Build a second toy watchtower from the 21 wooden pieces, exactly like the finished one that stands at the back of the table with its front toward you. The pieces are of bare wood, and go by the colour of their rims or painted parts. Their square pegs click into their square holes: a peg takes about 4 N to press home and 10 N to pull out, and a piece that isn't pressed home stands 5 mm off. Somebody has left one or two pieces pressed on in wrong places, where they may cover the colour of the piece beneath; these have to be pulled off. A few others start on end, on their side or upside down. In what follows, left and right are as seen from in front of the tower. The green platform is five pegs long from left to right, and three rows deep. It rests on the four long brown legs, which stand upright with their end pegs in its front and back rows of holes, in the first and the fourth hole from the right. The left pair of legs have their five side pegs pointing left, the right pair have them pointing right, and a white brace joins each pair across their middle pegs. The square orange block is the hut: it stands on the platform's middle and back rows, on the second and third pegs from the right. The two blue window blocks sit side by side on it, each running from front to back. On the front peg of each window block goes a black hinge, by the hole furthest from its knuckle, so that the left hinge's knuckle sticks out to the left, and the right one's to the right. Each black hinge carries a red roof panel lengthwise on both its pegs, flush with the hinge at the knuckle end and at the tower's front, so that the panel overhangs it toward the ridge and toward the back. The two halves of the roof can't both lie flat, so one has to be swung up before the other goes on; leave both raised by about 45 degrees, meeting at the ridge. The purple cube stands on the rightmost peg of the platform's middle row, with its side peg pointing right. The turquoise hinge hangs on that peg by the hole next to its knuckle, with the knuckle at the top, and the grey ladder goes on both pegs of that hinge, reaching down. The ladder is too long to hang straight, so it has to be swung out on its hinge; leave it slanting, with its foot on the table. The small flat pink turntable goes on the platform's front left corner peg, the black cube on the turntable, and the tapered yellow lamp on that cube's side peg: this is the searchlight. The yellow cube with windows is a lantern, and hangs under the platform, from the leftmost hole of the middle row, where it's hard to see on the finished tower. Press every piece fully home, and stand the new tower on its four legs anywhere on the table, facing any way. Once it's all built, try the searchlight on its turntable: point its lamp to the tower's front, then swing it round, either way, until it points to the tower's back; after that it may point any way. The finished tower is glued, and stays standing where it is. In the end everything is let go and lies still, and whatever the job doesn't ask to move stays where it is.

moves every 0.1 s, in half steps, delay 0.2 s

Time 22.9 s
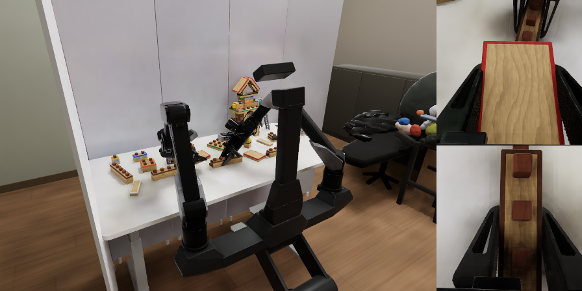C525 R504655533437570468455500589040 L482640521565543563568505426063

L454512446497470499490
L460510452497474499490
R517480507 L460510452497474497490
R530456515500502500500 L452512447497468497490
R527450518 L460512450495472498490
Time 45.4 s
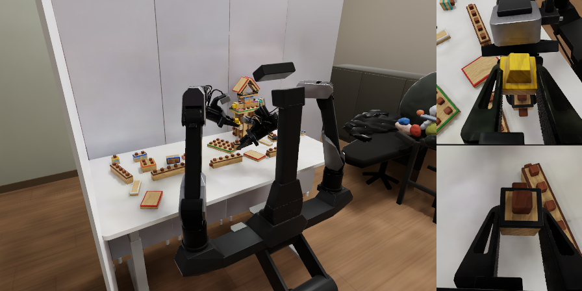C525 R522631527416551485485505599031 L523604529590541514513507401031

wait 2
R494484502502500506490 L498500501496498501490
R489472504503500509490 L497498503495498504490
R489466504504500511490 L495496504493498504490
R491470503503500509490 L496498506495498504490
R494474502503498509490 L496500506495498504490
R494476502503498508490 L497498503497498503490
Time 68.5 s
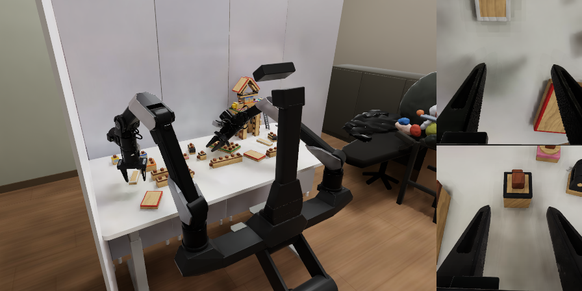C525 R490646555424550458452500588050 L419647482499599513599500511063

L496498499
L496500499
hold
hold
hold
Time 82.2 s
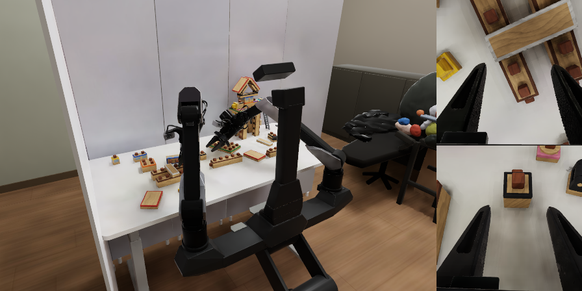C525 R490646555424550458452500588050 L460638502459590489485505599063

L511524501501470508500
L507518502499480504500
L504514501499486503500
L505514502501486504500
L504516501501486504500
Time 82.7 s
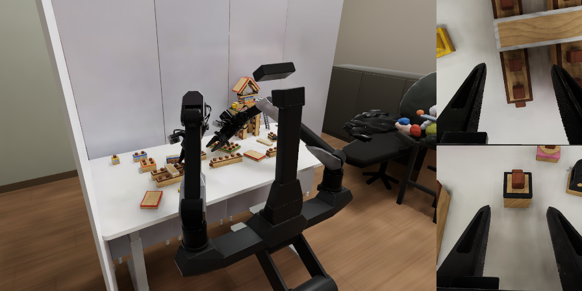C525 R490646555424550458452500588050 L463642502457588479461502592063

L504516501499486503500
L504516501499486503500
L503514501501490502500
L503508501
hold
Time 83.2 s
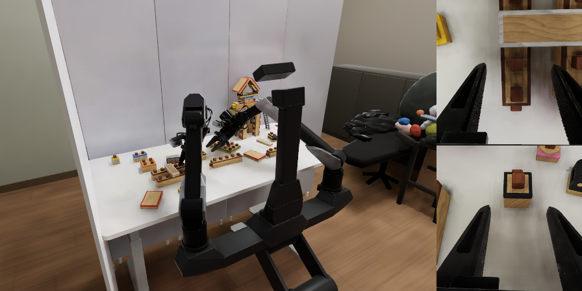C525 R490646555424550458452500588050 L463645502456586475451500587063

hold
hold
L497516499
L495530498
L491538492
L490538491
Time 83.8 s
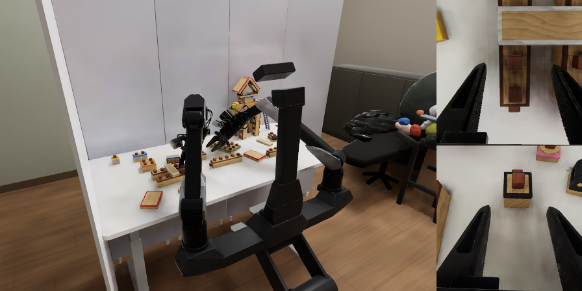C525 R490646555424550458452500588050 L463647502456587476450499586063

L489530491
L490524491
L492514494497498499460
L494506496497498499460
L495502498500498500460
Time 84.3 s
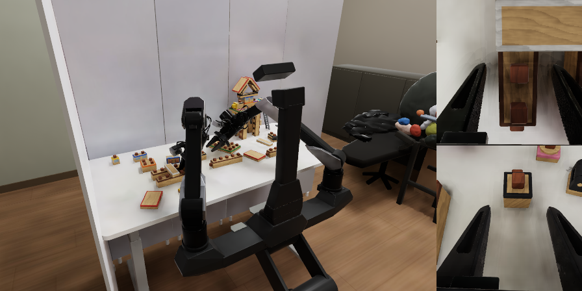C525 R490646555424550458452500588050 L463654501457587476450499586057

L497502499500500500469
L497500499500500500470
L497502499500500500470
hold
L504474499502500495490
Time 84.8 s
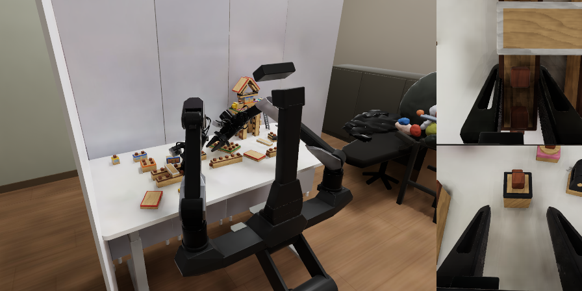C525 R490646555424550458452500588050 L462655501457587475449500586031

L510446499505500490490
L518436498513500481490
L522436501518500479490
L528446495521500474490
L531454492519502470490
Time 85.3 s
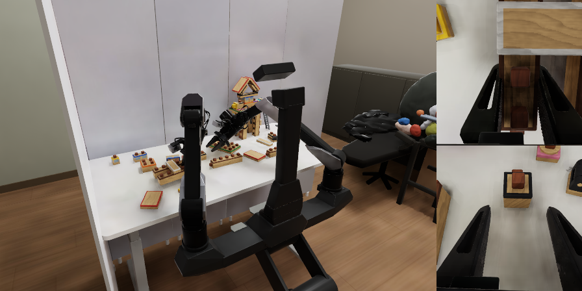C525 R490646555424550458452500588050 L465648500466592478450502586031

L533458491521502468490
L531460492521500468490
L531462492521500469490
L530464490519500470490
L532466489519500468490
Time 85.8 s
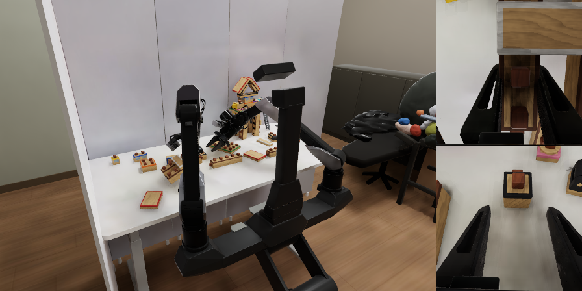C525 R490646555424550458452500588050 L474639498494600494451502587031

L533468491521500468490
L533472491521500469490
L533474491521502469490
L532476489521502468490
L532478489521500468490
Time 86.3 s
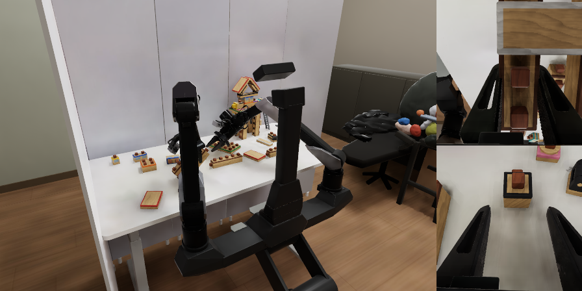C525 R490646555424550458452500588050 L483632497523597510452502588031

L532482489519500468490
L534484488519502468490
L535486490521500468490
L535488490521500468490
L532490489521500468490
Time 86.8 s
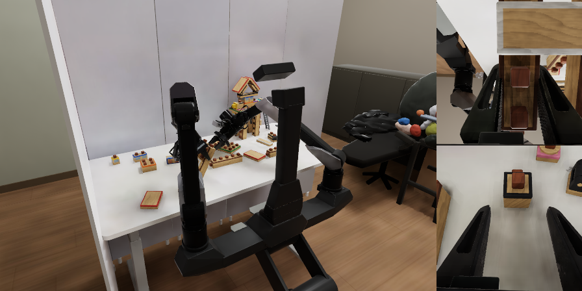C525 R490646555424550458452500588050 L492628495550583524453502588031

L532492489519502468490
L520494491511500482490
L517498494509500484490
L520498497514500478490
L519500494511500482490
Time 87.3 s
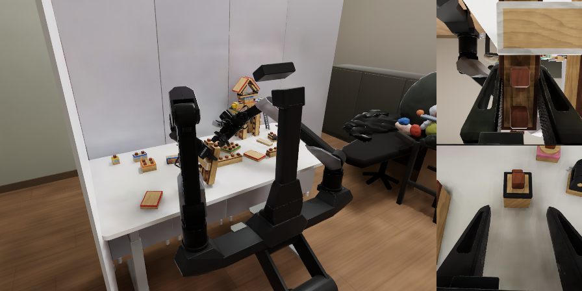C525 R490646555424550458452500588050 L499627493568565534454501589031

L513506494506500487490
L509504497506502492490
L509508497506500492490
L509510497503500490490
L509510497504502492490
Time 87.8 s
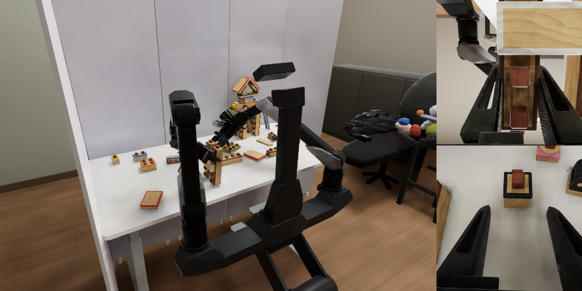C525 R490646555424550458452500588050 L502628492575554538455500589031

L506504500
hold
hold
hold
L501504497497498499490
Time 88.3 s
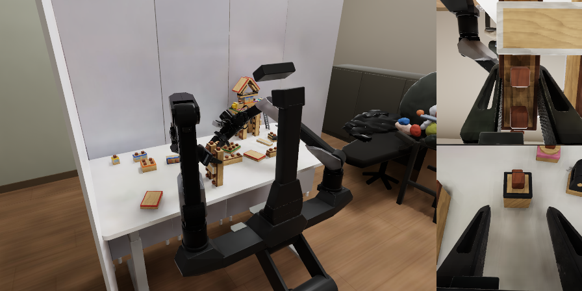C525 R490646555424550458452500588050 L503630492577551539455500589031

L499512496494498500490
L498514494494500502490
L499512496
L499510496494500502490
L499510496494500502490
L499510496494498502490
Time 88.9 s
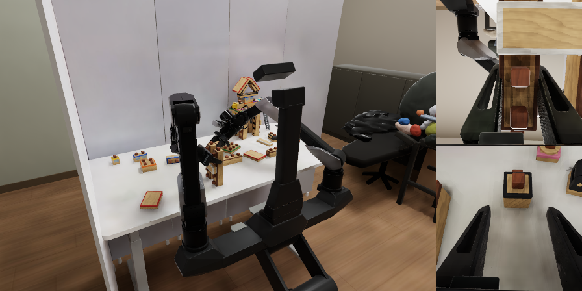C525 R490646555424550458452500588050 L503630492577550539455500589031

L499510496494498502490
L499510496
L499510496
L499510496
L499510496
L499510496
R516486480505500490513 L499508498496500501521
R533472459510502480513 L499504498498500501521
R532456451513500481508 L500502500500500500518
R532456440515498482500 L503492501
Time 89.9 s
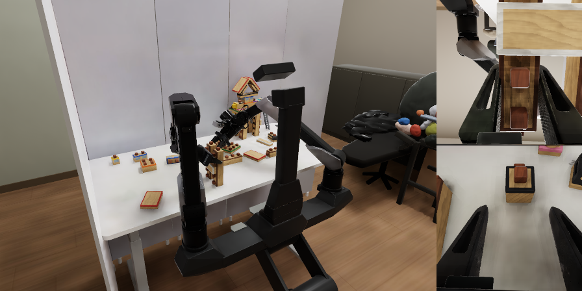C525 R493646554427555460453502588058 L503631491577551539454501589040

R539472436518500477500 L503492501
R532484447511498483500 L501494502
R527496449510498486500 L488478496
R528516457511500483500 L478466491
R529522456509500482500 L473458495
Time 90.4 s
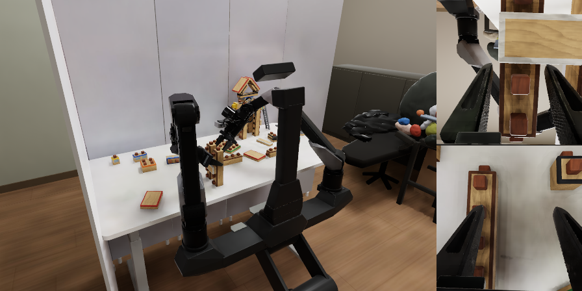C525 R501643542438571468454500589062 L503631491577552538454503589051

R521516461506498487500 L478464497
R509504478 L480468498
R501498489 L482470498
R497496499 L483472499
L485476499
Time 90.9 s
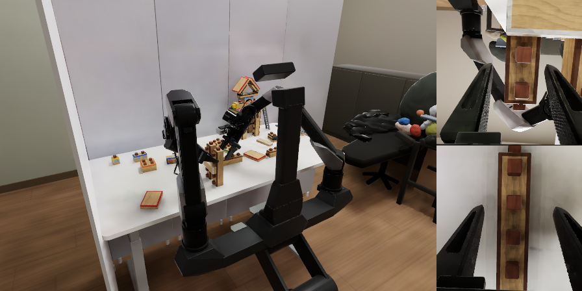C525 R506647535446579472454500589062 L498626488577552537455504589051

L487478500
L489478499
L490478501
L490480501
L492484503
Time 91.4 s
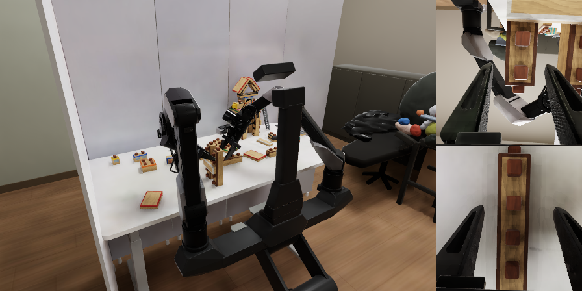C525 R506647535446579472454500589062 L495622487577552537455503589051

L495488504
L497490503
L499490504
L499490504
L499492504
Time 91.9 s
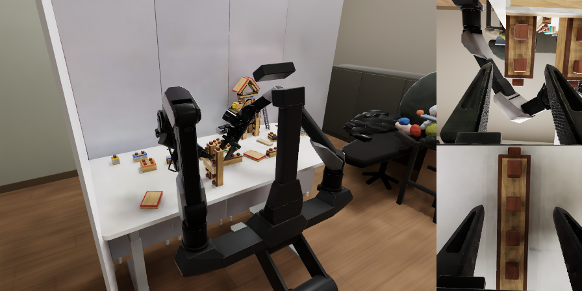C525 R506647535446579472454500589062 L494621486577552538454503589051

L499494503
L501496502
hold
hold
hold
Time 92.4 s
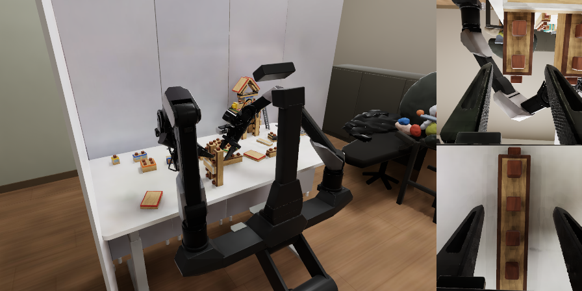C525 R506647535446579472454500589062 L494620487577551538454502589051

hold
R498514494
R496530489501500502500
R495540487
R496540489
R496536493
R500534494
R501524496499500496460
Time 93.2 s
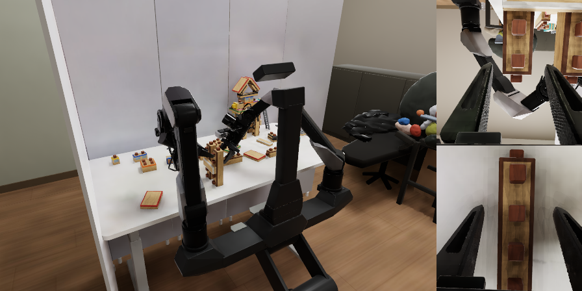C525 R504651534444578473455498589062 L494620487577551538454502589051

R501514497499500496460
R501508497499500498460
R501506497499500498468
R501506497499500498469
R502506499499500498469
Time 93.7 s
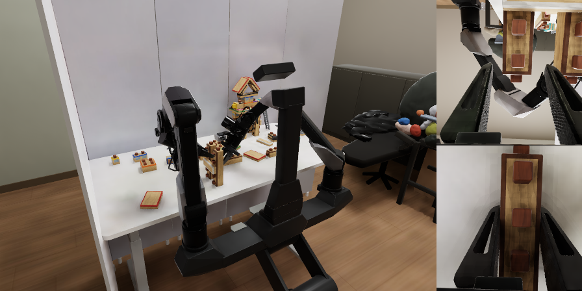C525 R504654533445579473455499589031 L494620487577551539454502589051

R502506499499500498469
R516478509
R528450520500500500490
R547444533
R553442550502502506490
R550452548502502506490
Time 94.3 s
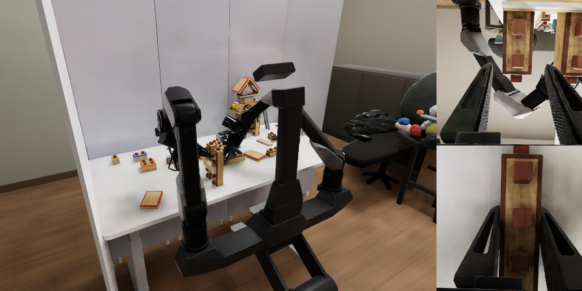C525 R507652533448580471453501588031 L494620487577551539454502589051

R553464550
R559470550
R567474555
R544478542
R544480542501502504490
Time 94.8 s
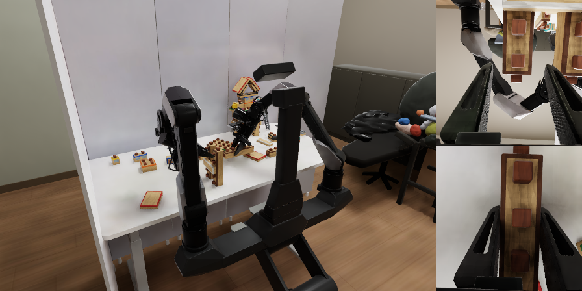C525 R520646543447580471452500588031 L494620487577551539454502589051

R553484543
R566486551
R548486541
R548490541
R555494544
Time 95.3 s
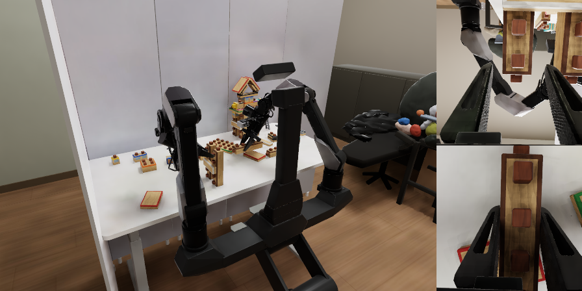C525 R532644552447580471452500588031 L494620487577551539454502589051

R568496551498502501490
R548496541
R546500541
R553504545
R566510551
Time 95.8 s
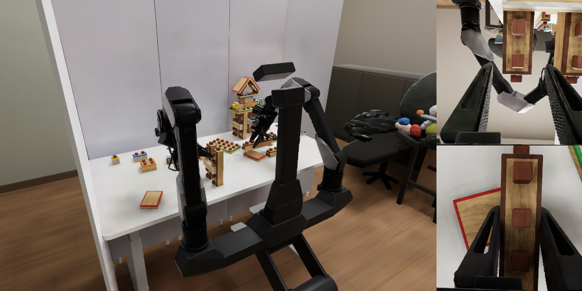C525 R544644559447579470451500587031 L494620487577551539454502589051

R548506541
R546510537500504500490
R548514536
R549514538
R541512533
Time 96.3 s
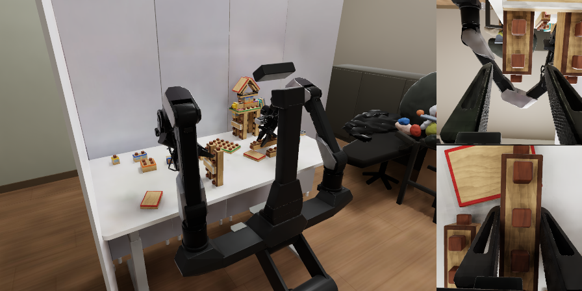C525 R555646567447580470450499586031 L494620487577551539454502589051

R530514526
R524514521
R520514516
R517512513
R515508512
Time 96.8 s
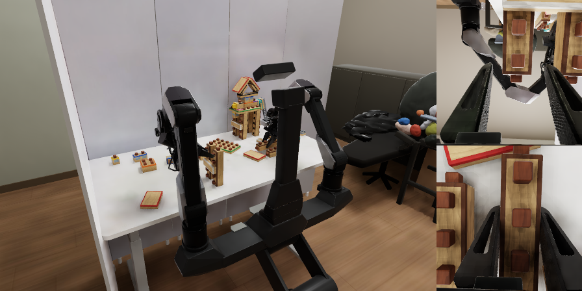C525 R562650573448580471450499587031 L494620487577551539454502589051

R514508510
R513508513
R513506513
R511504509
R507500508
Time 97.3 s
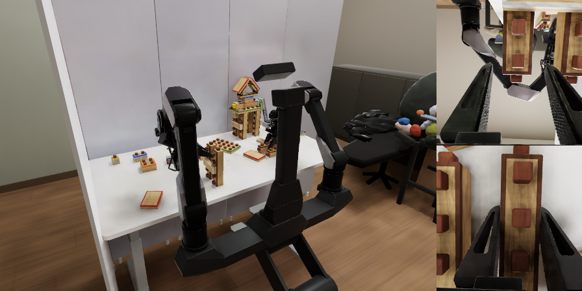C525 R565653574448580470451500587031 L494620487577551539454502589051

R504498505
R504498505
R503498503
R503498503
R501498504
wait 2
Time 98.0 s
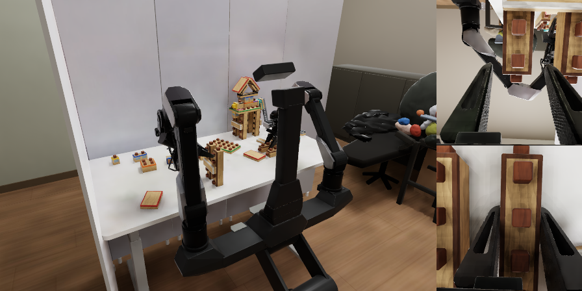C525 R566654575447580471451500587031 L494620487577551539454502589051

hold
R498496501501498502490
R497492499
R497494499
R499500498
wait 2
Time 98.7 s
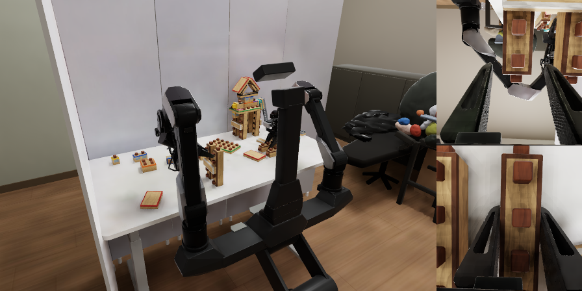C525 R566653575447579471451499587031 L494620487577551539454502589051

hold
hold
hold
hold
R499500498500500500521
R499500498500500500521
R499500498500500500518
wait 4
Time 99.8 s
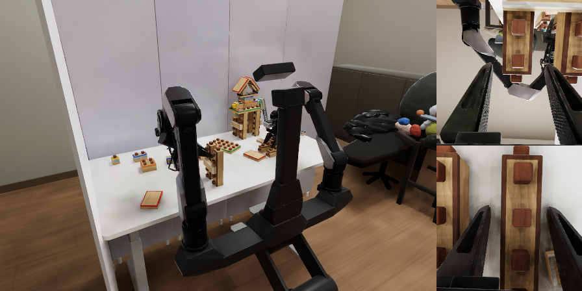C525 R566653575447579470451499587050 L494620487577551539454502589051

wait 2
R511474509
R522450516499504498500
R521442525501512496513
R517448526502518493513
R510464524501526489508
R504474524500532487500
R499480522502532487500
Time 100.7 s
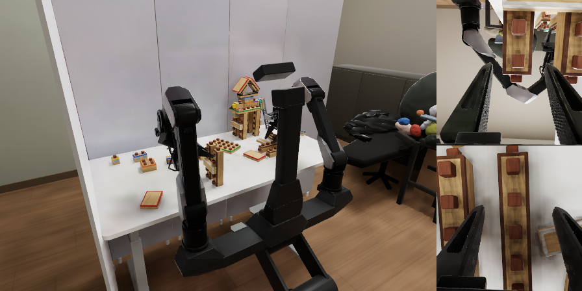C525 R569644578447581474459503591062 L494620487577551539454502589051

R494482521502532487500
R494484519502532487500
R492486520500532487500
R492490520500532487500
R490492520502532487500
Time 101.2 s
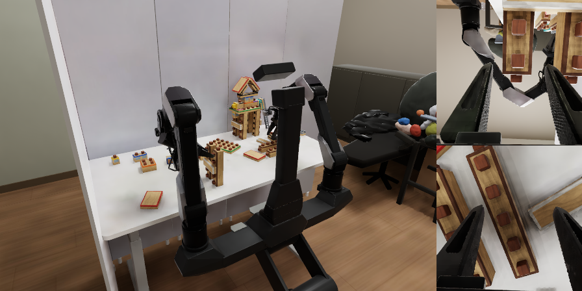C525 R570641584452587488490508599062 L494620487577551539454502589051

R491498518499530485500
R491498518499530485500
R491504518499532485500
R491510516497532486500
R491514516497532486500
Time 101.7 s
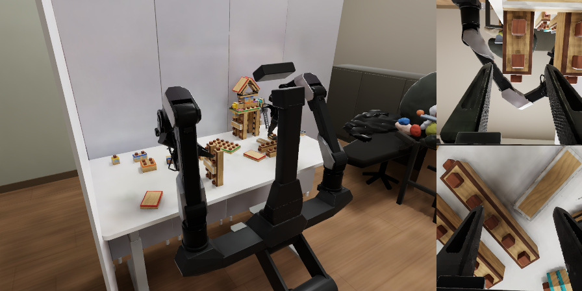C525 R569639590462592501522508597062 L494620487577551539454502589051

R491518516497532484500
R491520516495530485500
R491524516495530485500
R493526515495530485500
R493526511495524487500
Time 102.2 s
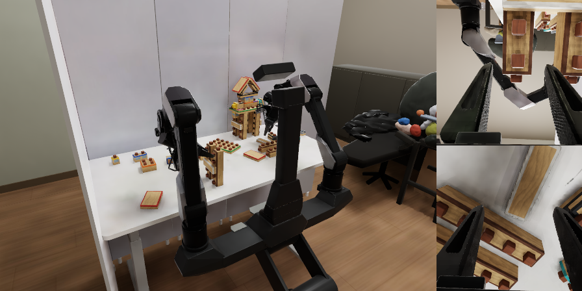C525 R568641594475596509552505585062 L494620487577551539454502589051

R492524509496518489500
R494522506497516491500
R494520506497516491500
R496520506497518491500
R496520506496516493500
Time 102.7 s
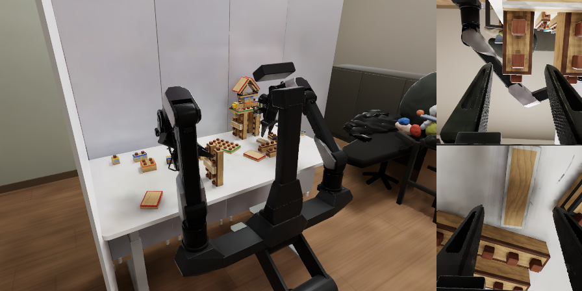C525 R568645598486598512569502572062 L494620487577551539454502589051

R497516503496506495500
R498510501
R499506498
R499504498
R499504498
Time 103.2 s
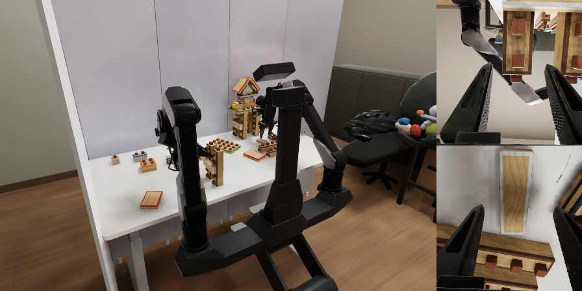C525 R567647599490599511575500566062 L494620487577551539454502589051

R499504498
R499504498
hold
hold
hold
hold
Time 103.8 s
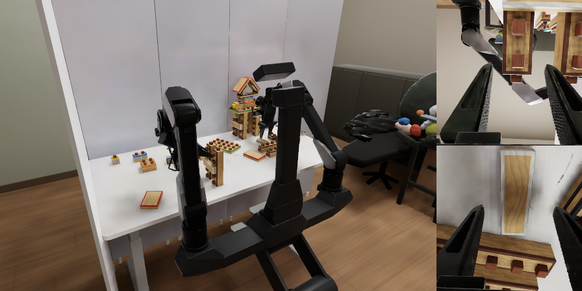C525 R567647599490599511575500566062 L494620487577551539454502589051

R499514498
R501530496
R501538496
R501536497
R500528500
R499524498499502498500
R499514498499502498460
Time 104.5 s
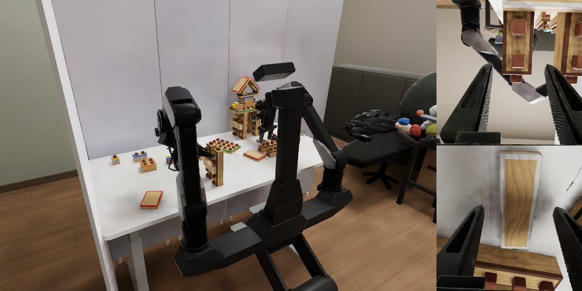C525 R567654598490599511575500567062 L494620487577551539454502589051

R497506499500502500460
R498502501500500500460
R499502503500500500468
R500502500500500500469
R500502500501500502469
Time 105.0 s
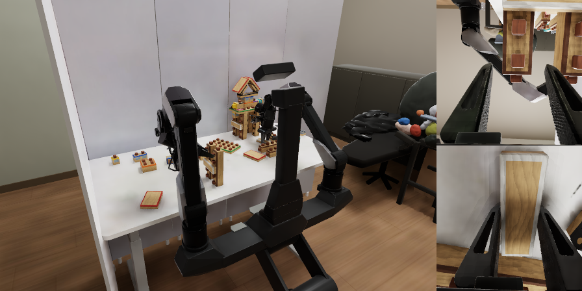C525 R567656598491599510575500566031 L494620487577551539454502589051

R500500500500500500469
R501466502
R501434502501502502490
R503418490503504503490
R507414478503508503490
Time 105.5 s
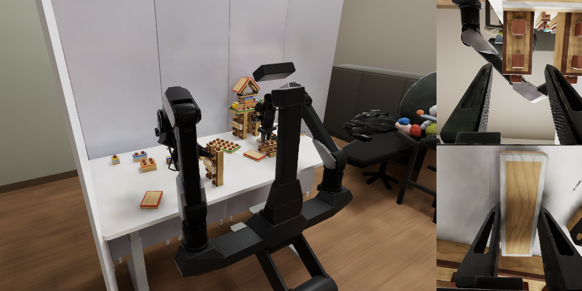C525 R567654598492599509575500566031 L494620487577551539454502589051

R518434454503512503490
R522452442505516502490
R529462429503516501490
R526466434505512502490
R525472443506510504490
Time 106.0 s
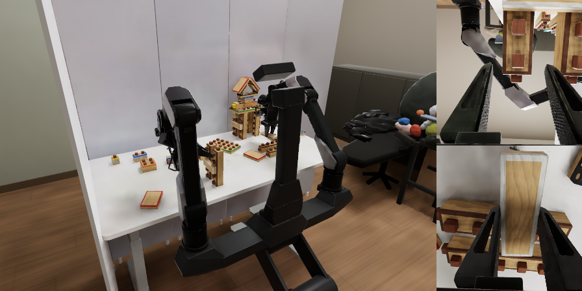C525 R571642589494599509582500558031 L494620487577551539454502589051

R524478452503510503490
R519482462503508503490
R514486472505506502490
R510496480
R506504487
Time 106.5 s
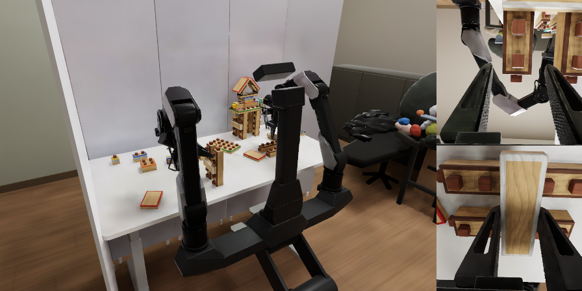C525 R576640577494599510587500550031 L494620487577551539454502589051

R503508490
R504508492
R502508493
R504508492503502501490
R502506495
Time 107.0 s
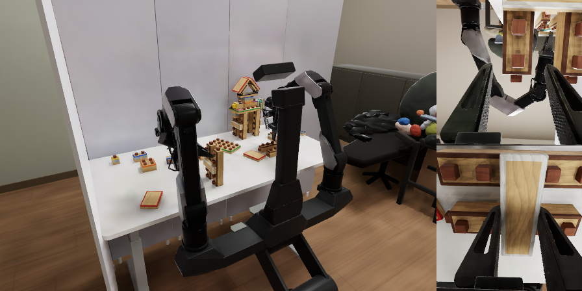C525 R578642574493599512587500549031 L494620487577551539454502589051

R501502497
R500498500
R500496500
R500494500
R500494500
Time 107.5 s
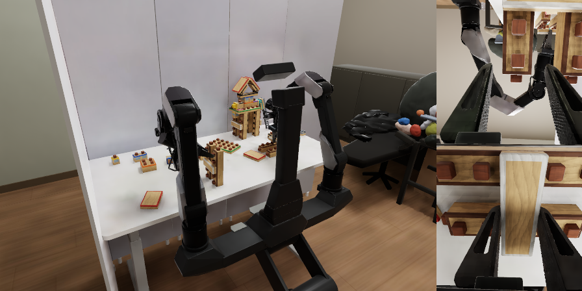C525 R578644573493599512587500549031 L494620487577551539454502589051

R500496500
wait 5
R499504498
R500508494
R500506494
hold
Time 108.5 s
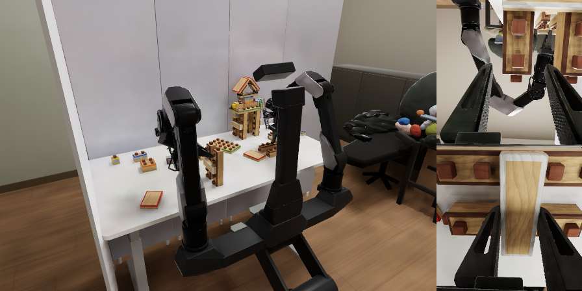C525 R578644573493599513587500549031 L494620487577551539454502589051

R500506500
R501512502
R502512499499498498490
R502512499
R500512500
